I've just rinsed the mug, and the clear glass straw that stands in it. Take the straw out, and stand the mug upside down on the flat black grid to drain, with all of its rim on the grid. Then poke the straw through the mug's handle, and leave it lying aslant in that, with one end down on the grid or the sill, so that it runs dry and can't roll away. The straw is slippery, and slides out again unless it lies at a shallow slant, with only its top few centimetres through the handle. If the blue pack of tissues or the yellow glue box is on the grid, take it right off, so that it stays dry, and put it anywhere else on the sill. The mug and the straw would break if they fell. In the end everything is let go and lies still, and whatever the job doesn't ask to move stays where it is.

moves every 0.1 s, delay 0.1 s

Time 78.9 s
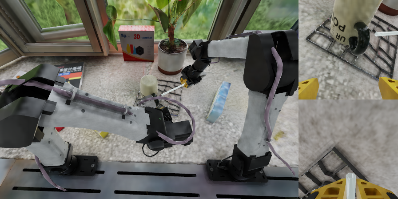C553 R547631374476596514554525420009 L504615321497557582593471524069

R495502499
R497501500
hold
hold
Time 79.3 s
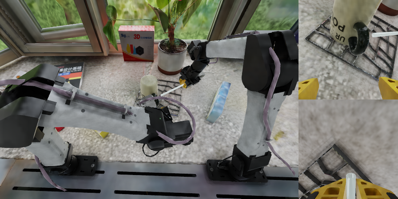C553 R546631374476596513555524420009 L505615321497557582593470524069

hold
hold
R498499494500502499500
R497499488501505499500
R493498484501505499500
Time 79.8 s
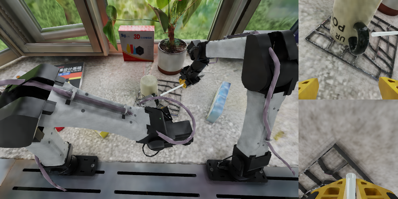C553 R544632374476596513554524420009 L505615321497557582593470524069

R493495481501504498500
R491488486503503498500
R491485489504503499500
R489487487503502500500
